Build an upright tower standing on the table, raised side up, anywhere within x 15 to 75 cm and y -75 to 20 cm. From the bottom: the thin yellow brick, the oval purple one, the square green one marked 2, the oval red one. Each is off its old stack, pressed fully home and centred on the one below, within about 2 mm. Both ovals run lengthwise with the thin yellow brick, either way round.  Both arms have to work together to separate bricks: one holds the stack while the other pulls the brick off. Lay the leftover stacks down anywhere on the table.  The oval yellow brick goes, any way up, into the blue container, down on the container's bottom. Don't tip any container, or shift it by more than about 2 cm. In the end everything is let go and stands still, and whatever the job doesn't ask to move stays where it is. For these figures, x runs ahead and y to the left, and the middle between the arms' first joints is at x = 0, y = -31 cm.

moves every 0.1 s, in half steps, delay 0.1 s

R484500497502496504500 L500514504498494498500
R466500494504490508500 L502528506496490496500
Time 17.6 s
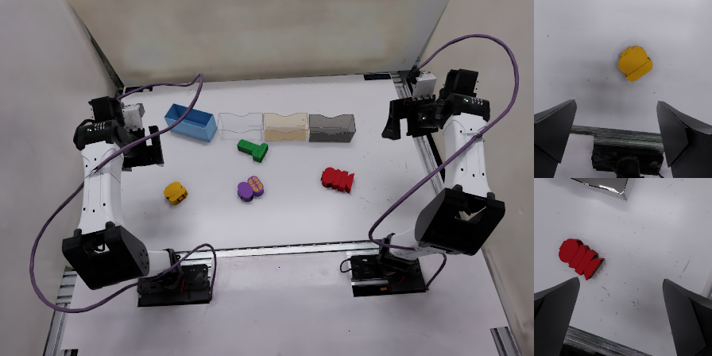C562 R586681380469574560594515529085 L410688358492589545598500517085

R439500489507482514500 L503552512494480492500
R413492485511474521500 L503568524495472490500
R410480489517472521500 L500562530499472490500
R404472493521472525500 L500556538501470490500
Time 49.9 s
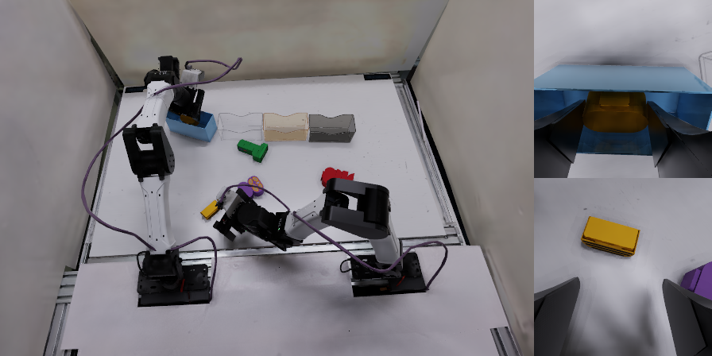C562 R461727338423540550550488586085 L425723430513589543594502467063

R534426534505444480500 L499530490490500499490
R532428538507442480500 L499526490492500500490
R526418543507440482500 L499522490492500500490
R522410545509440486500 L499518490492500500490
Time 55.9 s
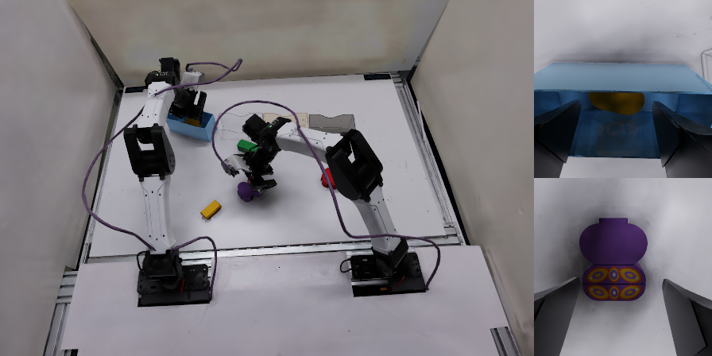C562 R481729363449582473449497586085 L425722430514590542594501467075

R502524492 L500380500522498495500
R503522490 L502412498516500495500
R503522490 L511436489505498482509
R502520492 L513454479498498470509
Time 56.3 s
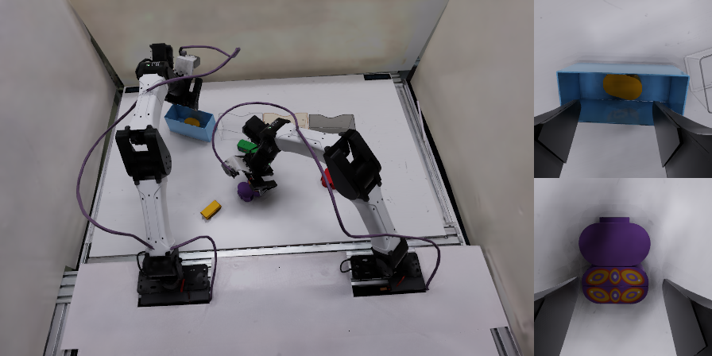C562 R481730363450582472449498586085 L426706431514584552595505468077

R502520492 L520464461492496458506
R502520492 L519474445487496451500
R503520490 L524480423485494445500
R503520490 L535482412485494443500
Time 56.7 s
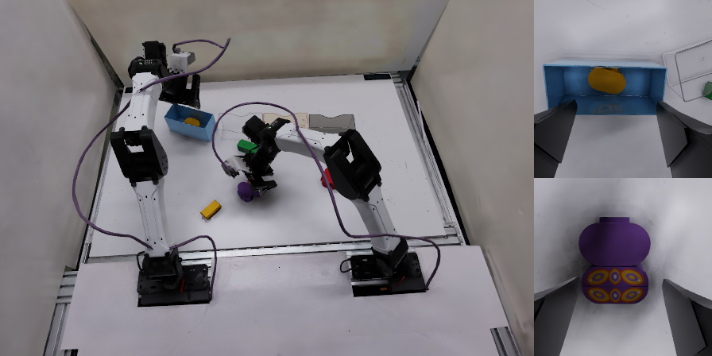C562 R481730363450582472449499586085 L428702427526582550595489470084

R502518492 L543486406487496443500
R502516494 L549482417493496446500
R502516494 L539482444500498456500
R502516494 L537484444500498458500
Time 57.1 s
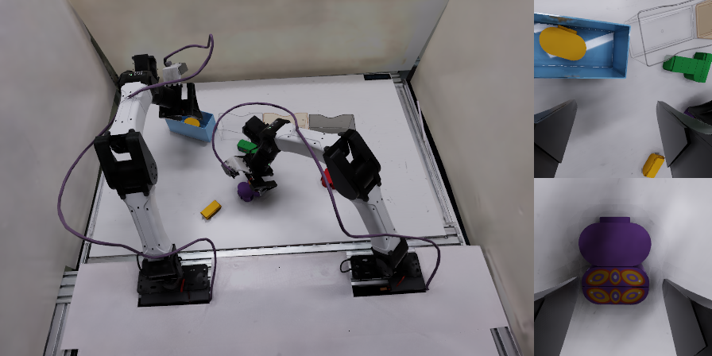C562 R481731363450582472449499586085 L433702411543579544590464476084

R502516494 L535486442498496456500
R502514494 L531490440496496460500
R502514494 L534484434496496458500
R502512494 L536478434498498458500
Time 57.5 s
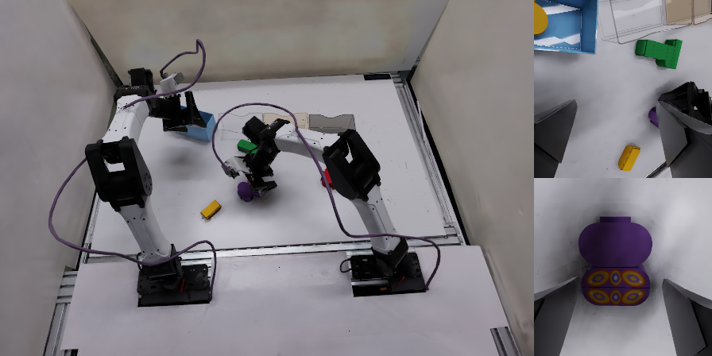C562 R481731363451582471449499586085 L438701401554572543584449480084

R502512494 L534480436496498460500
R502512494 L531476442496498462500
R502510494 L527476453498498464500
R502510494 L523480455496500466500
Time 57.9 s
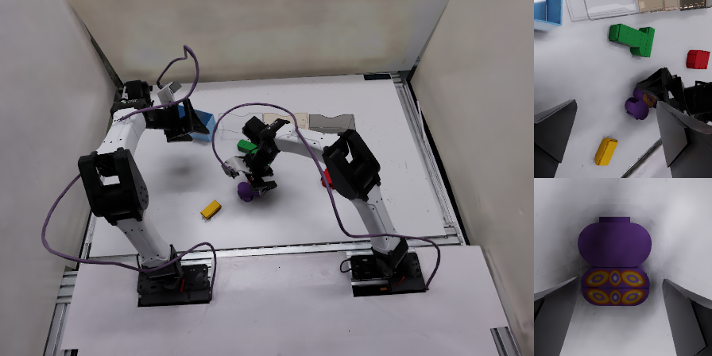C562 R481731363450582472449499586085 L443698391563564543576437483084

R502510494 L518482461496500470500
R502510494 L516484467497500474500
R502510494 L513490475497500480500
R502508494 L511492477497502482500
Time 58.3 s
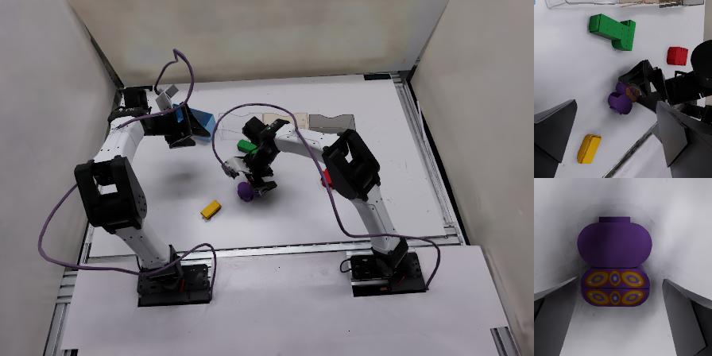C562 R481731363450582471449499586085 L445696386569558544569429486084

R502508494 L509492480497502482500
R502508494 L509494476497502482500
R502508494 L508494472495500482500
R502508494 L507492474497500482500
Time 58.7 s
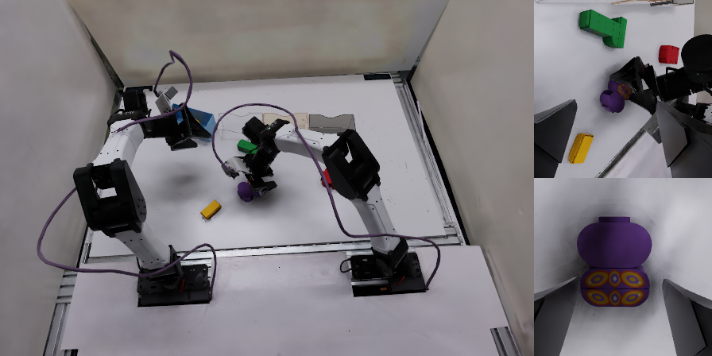C562 R481732363450582471449499586085 L446694384571555543565426486084

R502508494 L505494480497502486500
R502506496 L505498486499502488500
R502502498 L503502490499502490500
L503504490497502490500
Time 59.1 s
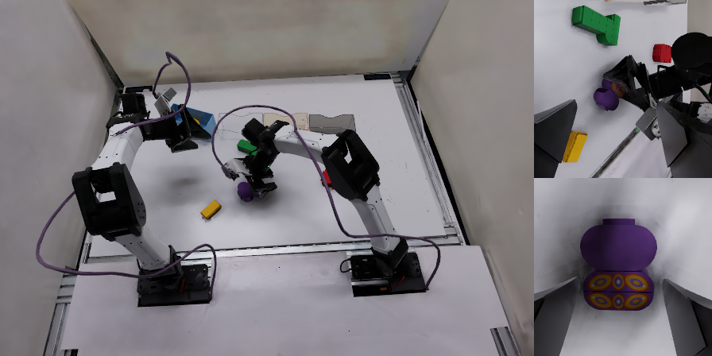C562 R481732362451582471448500586085 L447693383573553544563424487084

L503504490497502490500
L503502490498502492500
L501504490498502492500
L501504490498502492500
L501504490498502492500
L501504490498502492500
L501504490498502492500
L501504490496502492500
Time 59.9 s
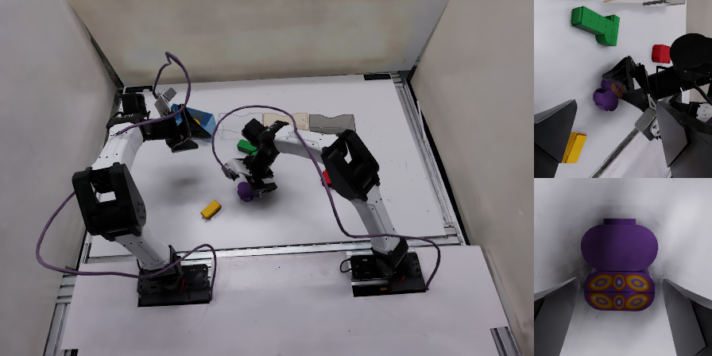C562 R482733362451582471448500586085 L447693383573552544563423487084

L500502492498502494500
L502500494
L502500494
L502502496
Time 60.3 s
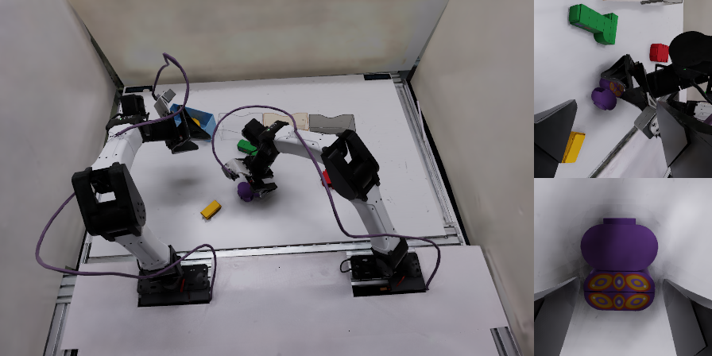C562 R482733362452582471448500586085 L447693382574551543561422487084

L502500496
L502500496
L502502496
L502502496
L502500496
L502500496
L502500496
L502500496
L502500496
R500498500500500500463 L507504484497502490500
R500498500500500500463 L512510473495502486500
R500498500500500500474 L521518451489502473500
R500498500500500500486 L527518439488502465500
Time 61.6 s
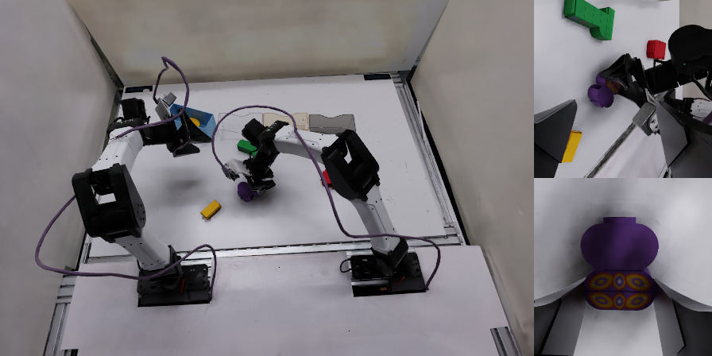C562 R482733362452583471449500586063 L448695379577549542558419488084

R502490500500500500486 L541518450488502465500
R502482502500500500486 L552514469492502467500
R504464504500502502490 L550506497497502478500
R506444504 L548504509501502486500
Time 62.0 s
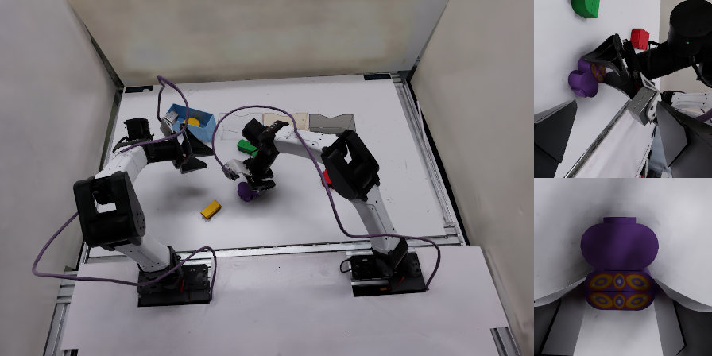C562 R482733362452583471449500586064 L453700370583540539545411497084

R503428510499510512490 L535494514504504492500
R499410516501516522490 L521496511504502496500
R488400527502524534490 L512498507
R482402533500530542490 L508502502
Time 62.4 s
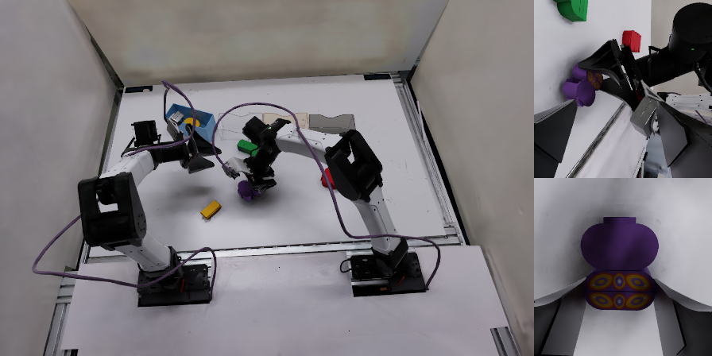C562 R483728361450582472450499587064 L457699372584536540541409495084

R472410543497534546490 L508504500
R466422544495532546490 L508504498
R464432536496526540490 L510504499
R466434532498522538490 L510504499
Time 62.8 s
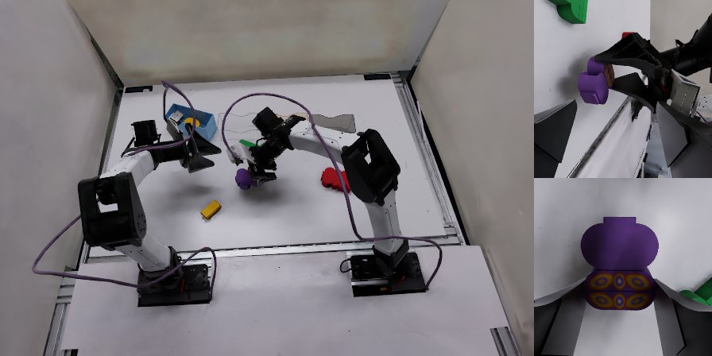C562 R481720366435574481464492593064 L457699372584536540541409495084

R470434530498518536490 L508504498
R474432529498516534490 L508504498
R476432529500514532490 L508504498
R478436527500512528490 L508504498
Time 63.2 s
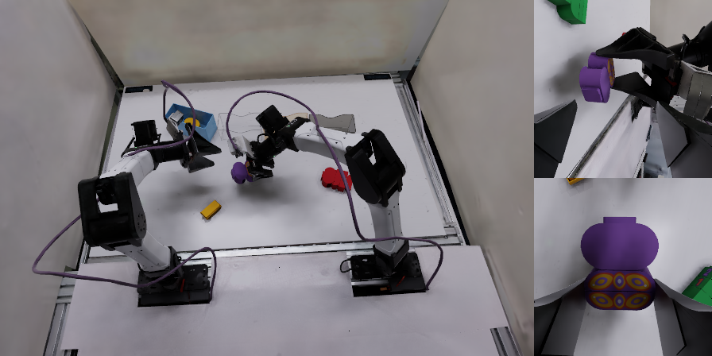C562 R478717369427567487473489596064 L457699372584536540541409495084

R483444519501510524490 L510504499
R483444519501508524490 L508504498
R487444519499510524490 L508504498
R487442521501510524490 L504504500
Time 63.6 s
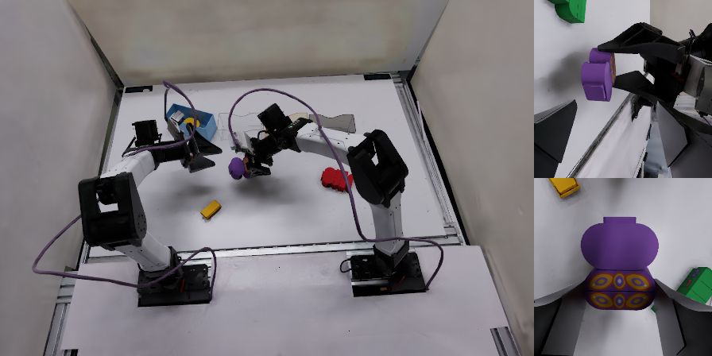C562 R477715370423563490478488597064 L457699372585536540541409495084

R489444519501508522490 L504504500
R491448516501504518490 L504504500
R491452512501502516490 L504504500
R493456512501502514490 L504504500
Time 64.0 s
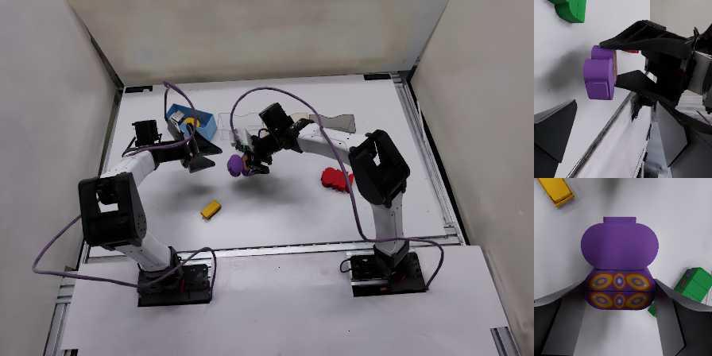C562 R476713372420560492481488597064 L457699372585536540541409495084

R493456512501502514490 L504504500
R493456512501502514490 L502504500
R493456512501502514490 L502504500
R495456512503500514490 L500504500
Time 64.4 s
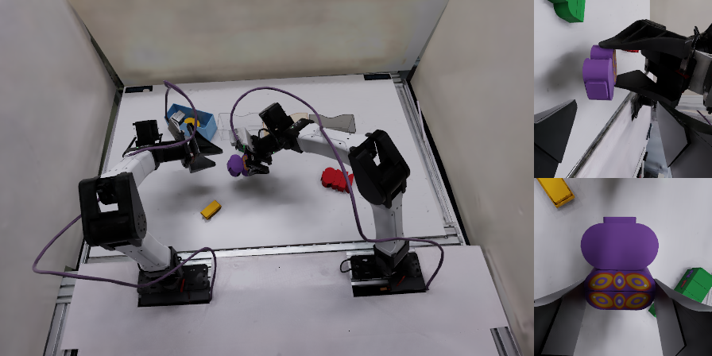C562 R476713372420560492482488598064 L458699372585536539541409494084

R495456512503500514490 L500504500
R495456512503500514490 L500504500
R495456512503500514490 L500504500
R495456512503500514490 L500504500
R495456512503500514490 L500504500
R495460510503502512490 L500504500
R494470506501500510490
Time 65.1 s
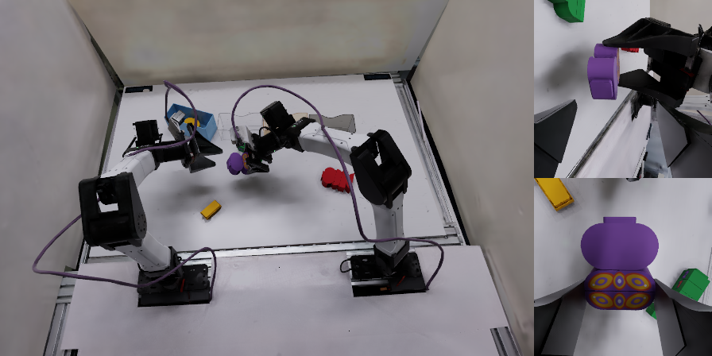C562 R476711372418557493482487598064 L458699372585536539541409494084

R494486502
R496498500
hold
R498504502
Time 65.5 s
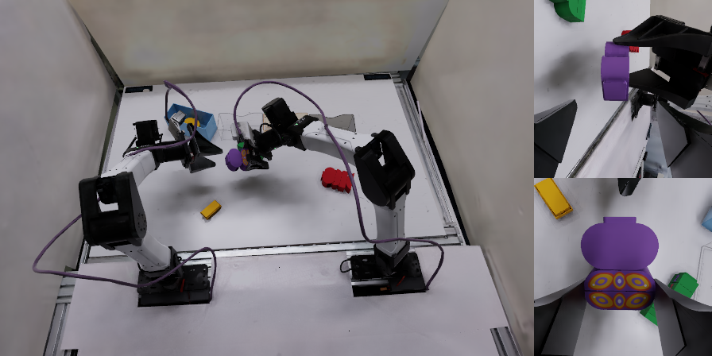C562 R475707373416554493482485597064 L458699372585536539541409495084

R500504502
R498504502
R500504502
R498504502
R498504502
R500504502
R500502500 L506504500
R500500498 L512506501
L524514501
L534518504500496500500
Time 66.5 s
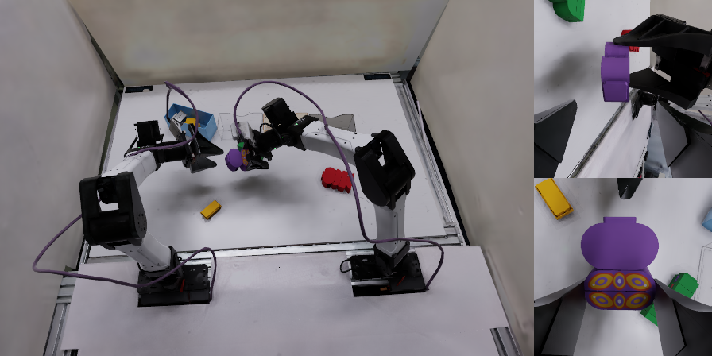C562 R475707373416554493482485597064 L459700372585535538541409494084

L536520508
L529518516502492502500
L515510523502490502500
L509508527502488504500
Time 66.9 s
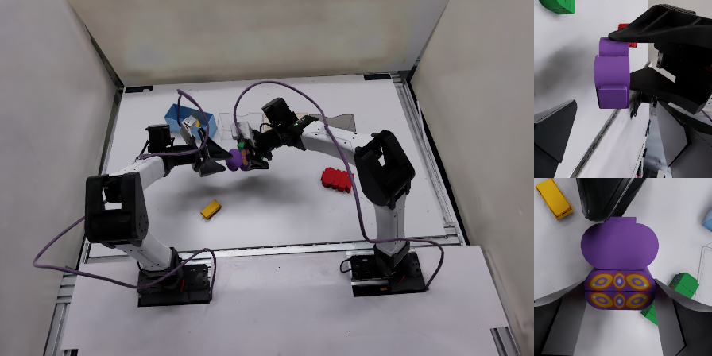C562 R475707373416554493482486597064 L465703370587534536539408493084

L507510522502488504500
L507510520500490504500
L509512519500490504500
L509510521500490504500
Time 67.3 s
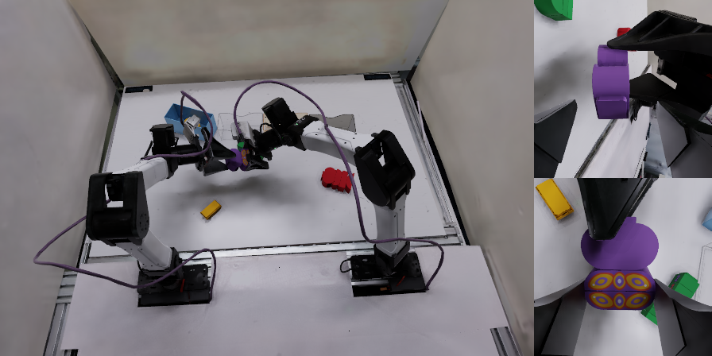C562 R475707373416554493483486597064 L467703371587533537538408493084

L507510518500490506500
L505510518500490506500
L503510518500490506500
L499508516500490504500
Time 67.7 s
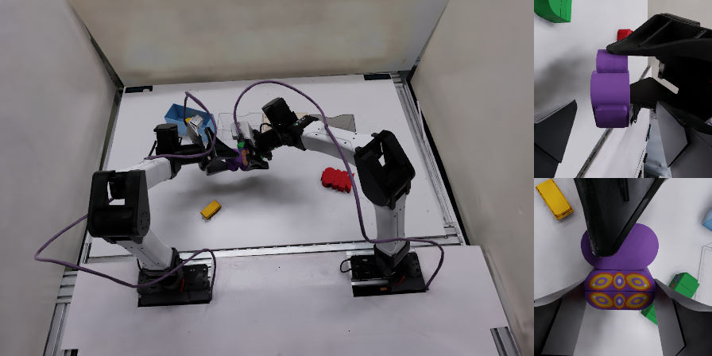C562 R475707373416554493483486597064 L470704372587534537538408493084

L497506514500492504500
L495506514500492504500
L495506514500492504500
L495506514500492504500
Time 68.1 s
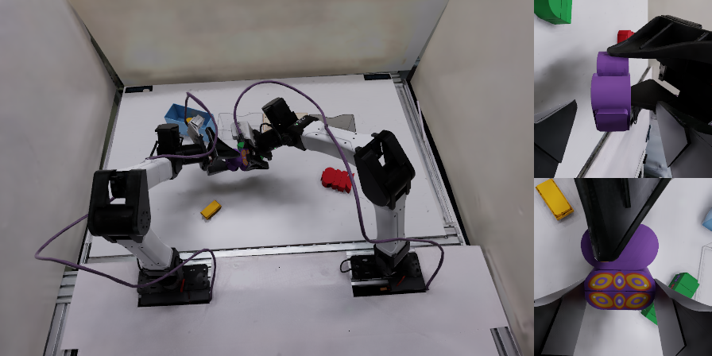C562 R475707373416554493483486597064 L470704372587534537538408494084

L495504514502492504500
L495504512502492504500
L495504512502492504500
L495504512500492504500
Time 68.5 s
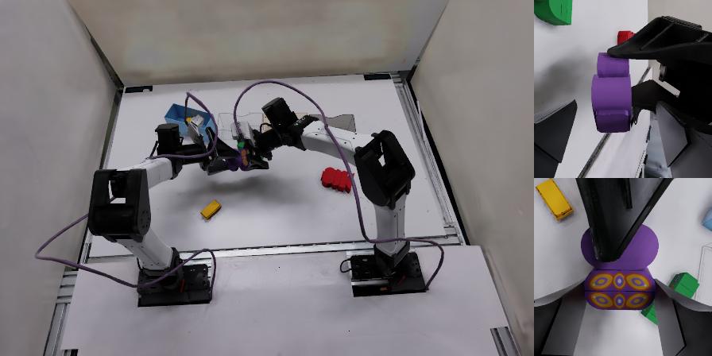C562 R475707373416554493483486597064 L470704372587533537538408493084

L495504512500492504500
L495504512500492506500
L495504512500492506500
L495504512500492506500
L495504512500492504500
L493504512500492504500
L495502510500492504500
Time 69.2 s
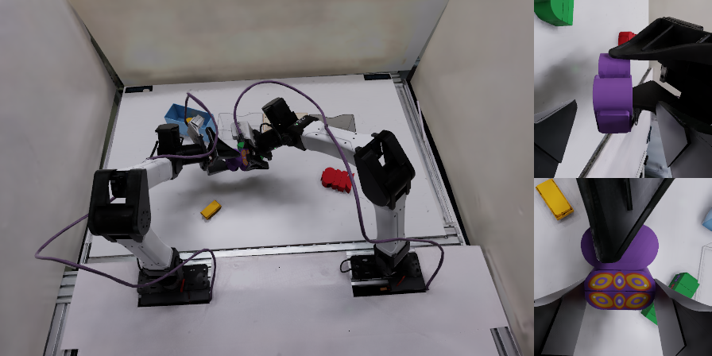C562 R475707373416554493483486597064 L470705373586534538539408493084

L495502510500494504500
L496502508500494504500
L496500508500494502500
L496500508500494502500
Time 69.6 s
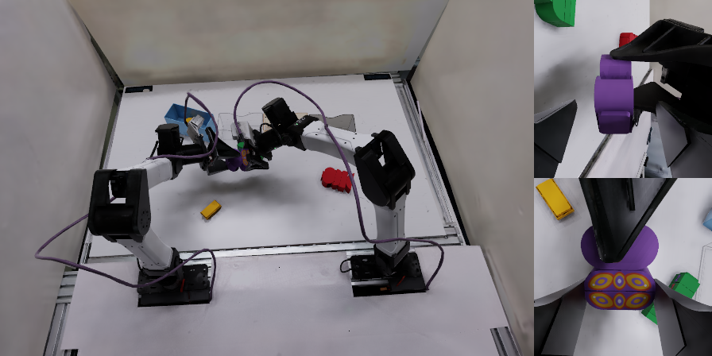C562 R475707373416554493483486597064 L470705373586534538539408494084

L496500508500494502500
L496500508500494502500
L496500508500494502500
L498500506
L498500506
L498500506
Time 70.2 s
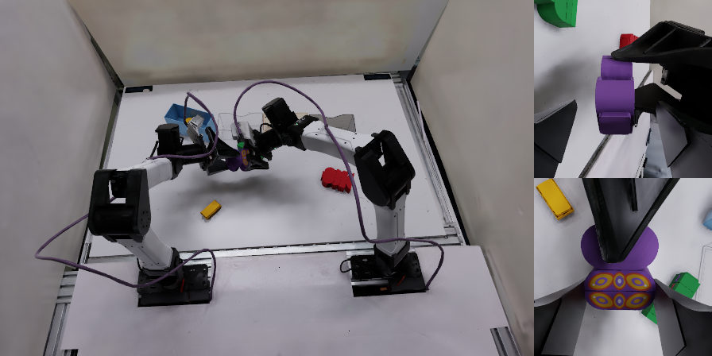C562 R475707373416554493483486597064 L470705373585535539539408495084

L498500506502498502460
L498500504502498502460
L498500504502498502460
L498500504502498502470
